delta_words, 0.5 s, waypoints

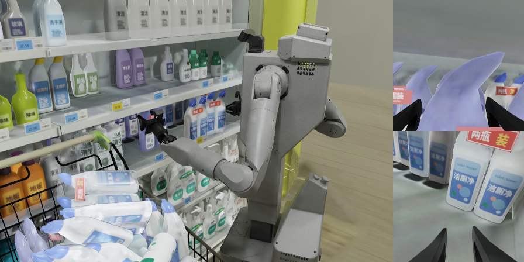R 183 604 2051, -92 18 36, 33 -18 93, 27. L -251 506 1620, -60 -47 65, 76 -8 64, 68. Camera 1031, 0 34 94, 100 0 0

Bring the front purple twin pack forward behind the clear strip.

R down 1 tipright 1 close 1 L right 65 down 5 near 20 tipnear 1 cw 4 tipright 2 close 38
